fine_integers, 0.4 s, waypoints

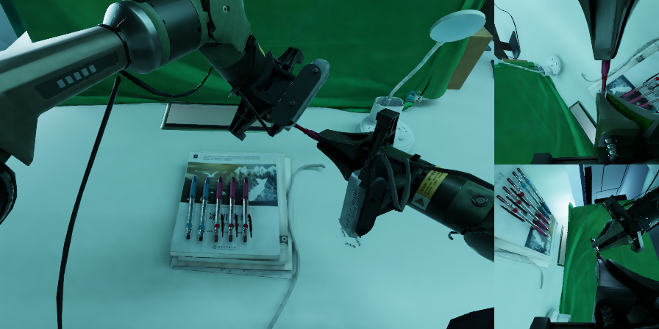R 335 -72 220, 72 68 -16, 19 3 98, 10. L 386 -14 218, 28 -52 -81, -60 57 -57, 8. Camera 5 53 518, 68 -2 -73, 2 -100 4
33534,-7211,21961,9338,18853,16766,1012,38612,-1439,21782,-10760,27144,-9394,809

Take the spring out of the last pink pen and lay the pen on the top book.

33886,-6617,21651,8764,18044,17650,0,38456,-1633,21686,-10681,27202,-9376,0
